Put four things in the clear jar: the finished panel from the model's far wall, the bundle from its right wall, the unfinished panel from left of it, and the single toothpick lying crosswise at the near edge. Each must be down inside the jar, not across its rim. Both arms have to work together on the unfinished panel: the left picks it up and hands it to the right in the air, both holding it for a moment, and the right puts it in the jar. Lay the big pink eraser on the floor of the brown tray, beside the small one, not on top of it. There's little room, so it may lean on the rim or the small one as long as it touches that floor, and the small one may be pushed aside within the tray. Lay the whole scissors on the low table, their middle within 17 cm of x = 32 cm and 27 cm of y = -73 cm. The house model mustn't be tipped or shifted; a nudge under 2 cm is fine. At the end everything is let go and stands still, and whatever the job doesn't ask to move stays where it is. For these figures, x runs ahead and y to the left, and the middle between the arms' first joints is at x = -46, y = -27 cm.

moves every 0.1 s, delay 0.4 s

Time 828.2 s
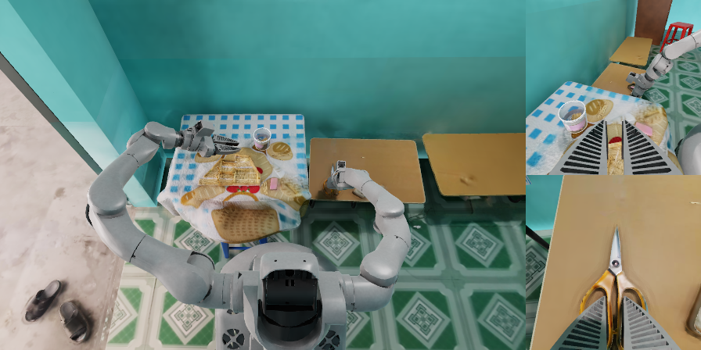C559 R583870454503591541599502488021e596752347 L468763437577558528533502406021e399675338

R503503498
R503502498
R502501499
hold
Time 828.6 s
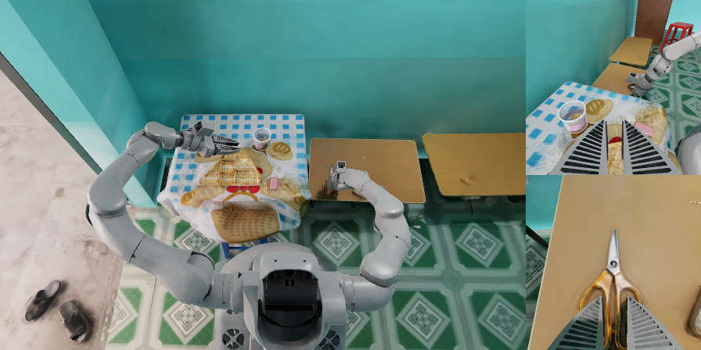C559 R583871454504591541599501488031e595752347 L468763437577558528533502406021e399675338

hold
hold
R500490497
R500481494
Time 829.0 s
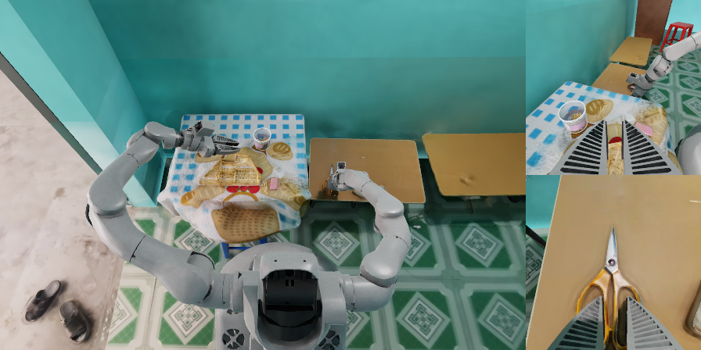C559 R584872453505591541599500488031e596752346 L468763437577558528533502406021e399675338

R497463496
R494451499
R489445495
R485443491
R483443489e521486491
R483443489500499501500e517487492
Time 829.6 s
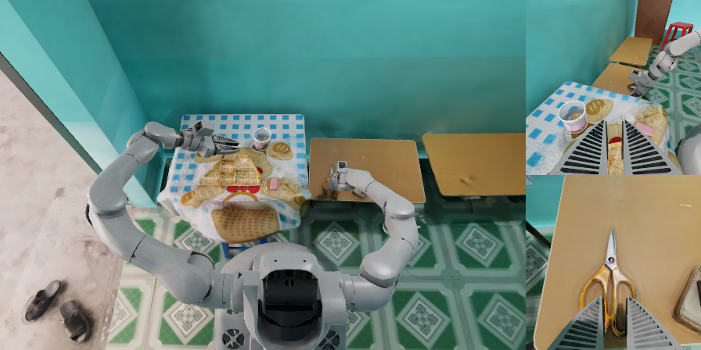C559 R583863450506591540599499488031e603748344 L468763437577558528533502406021e399675338

R484450482
R483447484
R481446489
R478449489502499501500
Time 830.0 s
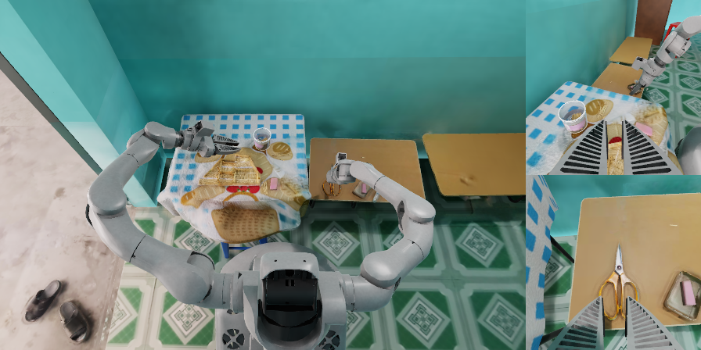C559 R578842446505591541599500488031e612741342 L468763437577558528533502406021e399675338

R474453490
R472456491
R467451500504499501514
R461452501504499501514
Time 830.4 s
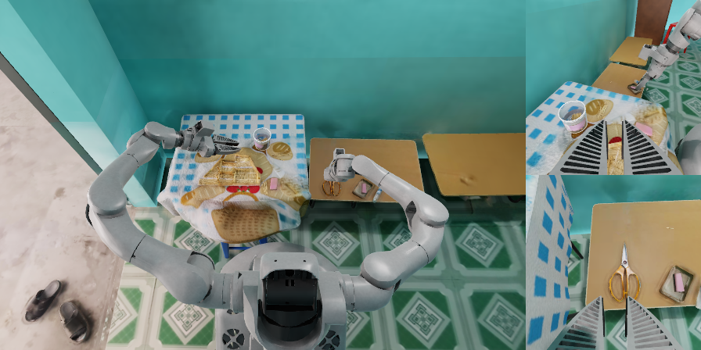C559 R571823438505592540599499489031e617734340 L468763437577558528533502406021e399675338

R461465497503499501507e488454518
R461470499503499501500
R466477499
R468488494e482476515
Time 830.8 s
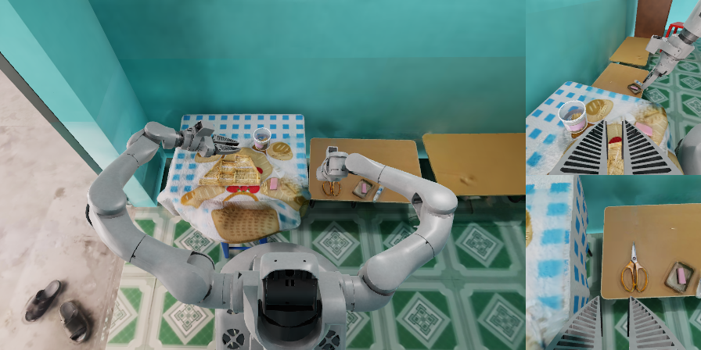C559 R560812431504592539599500490040e618719344 L468763437577558528533502406021e399675338

R465491492e478476516
R461488495
R462492493
R461496491e472484516
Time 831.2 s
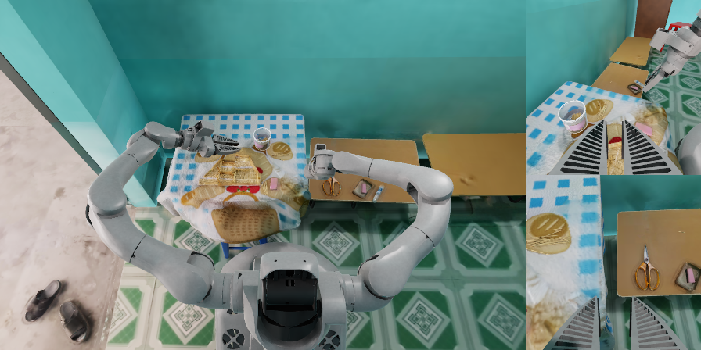C559 R547804429504592540599500490043e613707350 L468763437577558528533502406021e399675338

R460495492501498500500e469483516
R474495496
R475496496
R469498493e473488510
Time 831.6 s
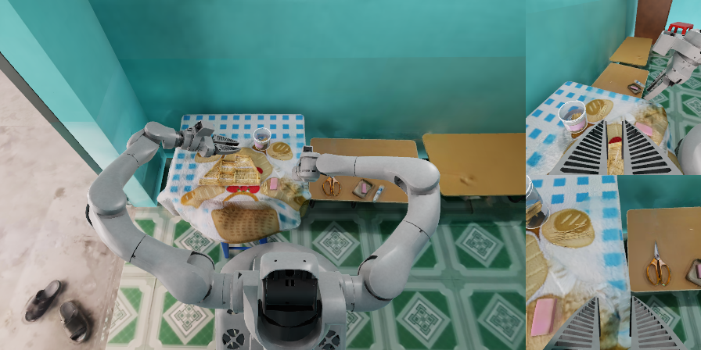C559 R533802426504591540599500490043e605700356 L468763437577558528533502406021e399675338

R464498492e468487511
R475496497
R479496497
R478496497
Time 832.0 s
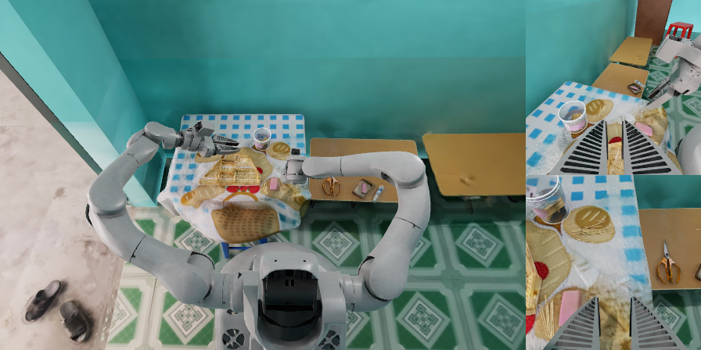C559 R522802424504591541600500491043e596697361 L468763437577558528533502406021e399675338

R479498496e482493504
R483499495e485492502
R487496498
R489497499
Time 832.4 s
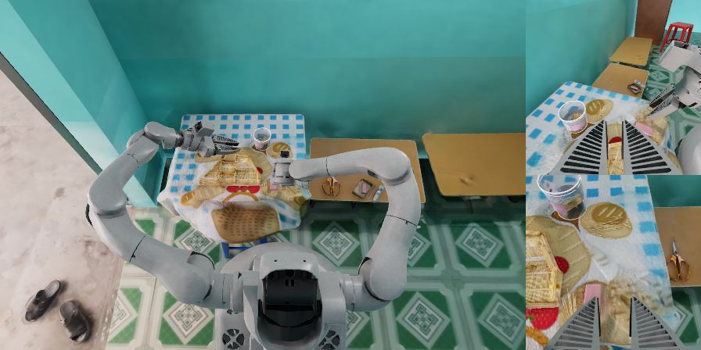C559 R513801422504591541600500492043e587694364 L468763437577558528533502406021e399675338

R490497499
R490497498
R491498497
R491498498
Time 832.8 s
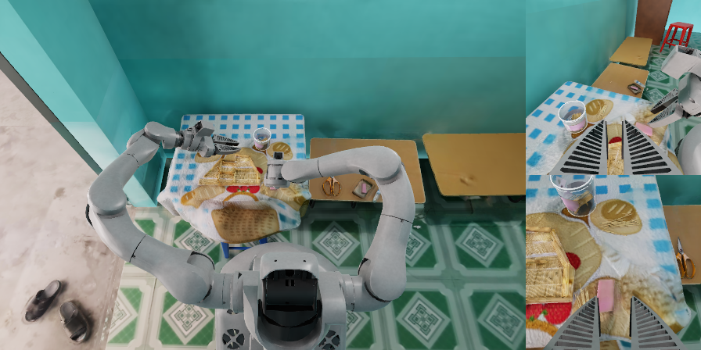C559 R508801420504591541600500492043e582693365 L468763437577558528533502406021e399675338

R491498498
R493498498
R495498498
R496498498e498495499
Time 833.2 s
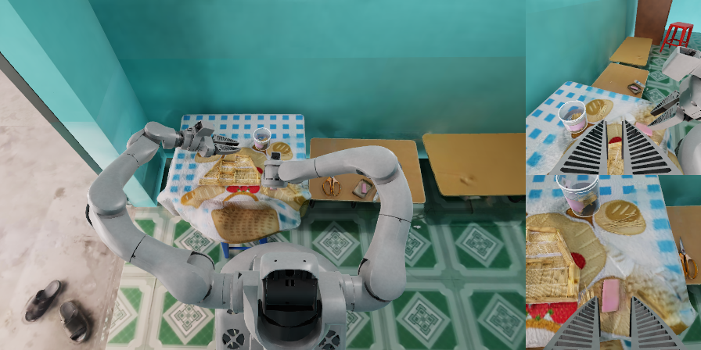C559 R505801420504591542600500492043e580693365 L468763437577558528533502406021e399675338

R496498498e498495499
R498498502
hold
hold
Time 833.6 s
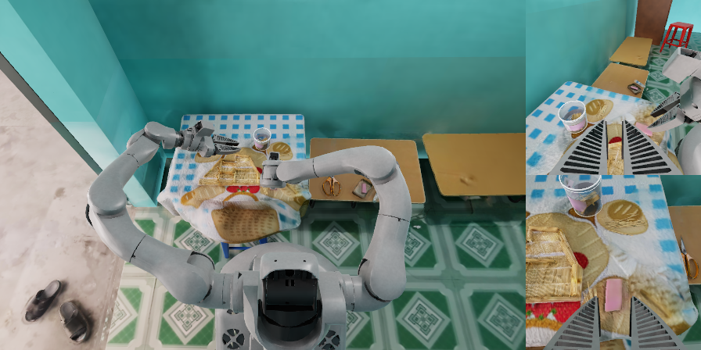C559 R504801420504591541600500492043e579693366 L468763437577558528533502406021e399675338

hold
hold
hold
hold
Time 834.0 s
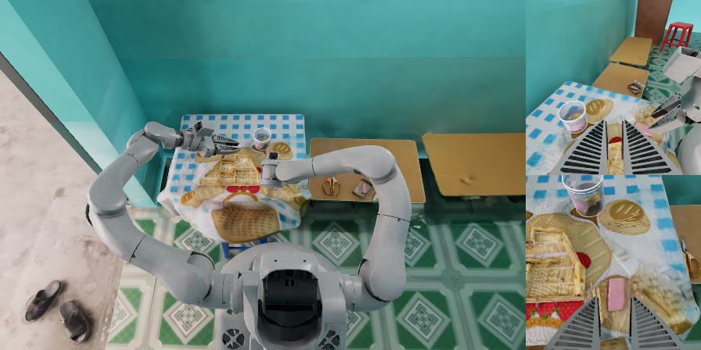C559 R503800420503591541600500491043e578692366 L468763437577558528533502406021e399675338

R502509511
R505518523
R504516517
R501518510
R501522510
R501521505
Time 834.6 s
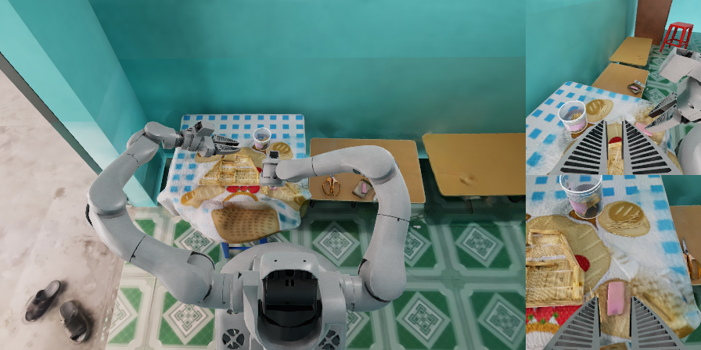C559 R504802423503591541600501491043e578693366 L468763437577558528533502406021e399675338

R500516500
R499510499
R500506500
R499503500500499500494
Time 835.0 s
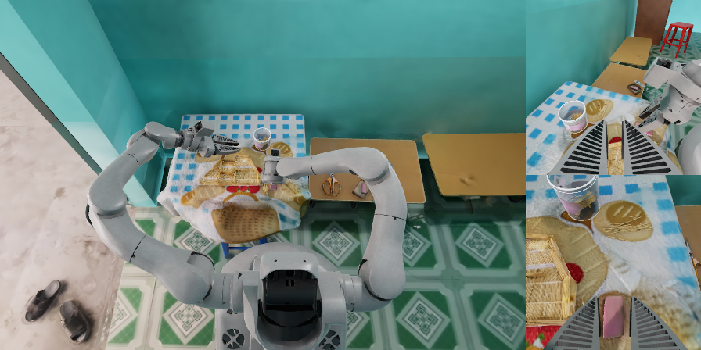C559 R505808428503591542600501491043e577697367 L468763437577558528533502406021e399675338

R500502500500499500494
R500502500500499500488
R500502500500500500488
R500502499500500500488
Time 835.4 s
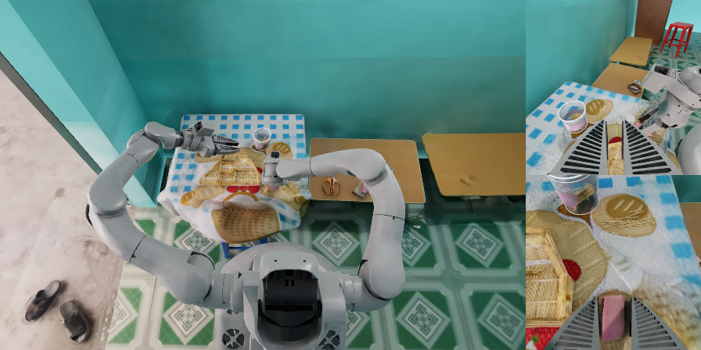C559 R505812428503591541600500491042e577699367 L468763437577558528533502406021e399675338

R500501499500500500488
R500501499500500500494
R500501499500500500494
R500496499500500500494
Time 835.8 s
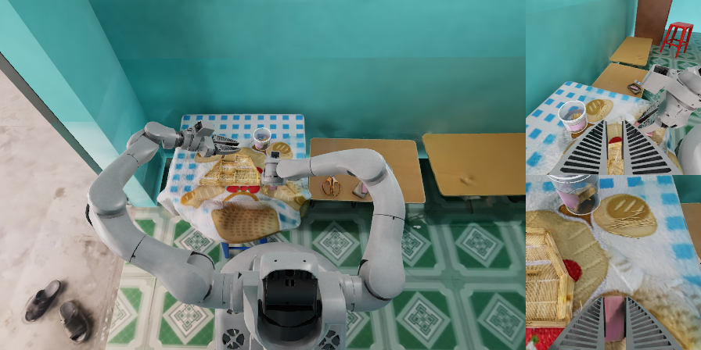C559 R505812429503591541600501492028e577699367 L468763437577558528533502406021e399675338

R500490500500500500504
R500477500
R498464500e506487497
R498473501e505492498
